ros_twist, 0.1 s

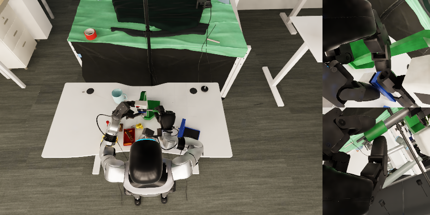R 330 -43 282, 83 38 -41, 47 -9 88, 16, tips 4 72 129, 2 96 125, -44 44 62. L 345 47 252, -12 -90 -43, -99 13 0, 17, tips 17 -69 128, 17 -90 131, -33 -36 59. Camera -162 -46 1157, 50 -2 -86, -5 -100 0

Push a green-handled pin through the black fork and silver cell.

right_twist: {linear: {x: -0.001, y: 0.003, z: 0.006}, angular: {x: -0.04, y: 0.01, z: -0.01}}
right_gripper: {position: 0.000}
right_thumb: {thumb_x: 0.000, thumb_y: 0.000, thumb_z: 0.000}
right_index: {index_x: 0.000, index_y: 0.000, index_z: 0.000}
right_middle: {middle_x: 0.000, middle_y: 0.000, middle_z: 0.000}
left_twist: {linear: {x: -0.003, y: 0.006, z: -0.005}, angular: {x: 0.02, y: 0.04, z: 0.01}}
left_gripper: {position: 0.000}
left_thumb: {thumb_x: 0.000, thumb_y: 0.000, thumb_z: 0.000}
left_index: {index_x: 0.000, index_y: 0.000, index_z: 0.000}
left_middle: {middle_x: 0.000, middle_y: 0.000, middle_z: 0.000}
